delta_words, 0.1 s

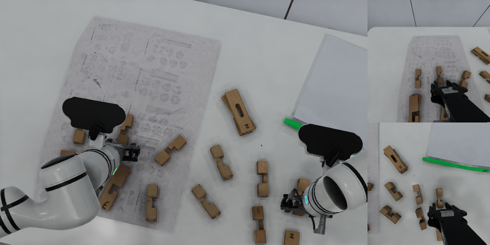R 224 926 109, 1 100 0, 98 -1 -22, 40. L -125 921 233, 6 92 39, 98 1 -19, 41. Camera 949, 0 96 29, 100 0 0

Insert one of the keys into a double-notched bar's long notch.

R down 6 tipaway 0 L left 1 down 5 away 1 tipaway 0 close 1
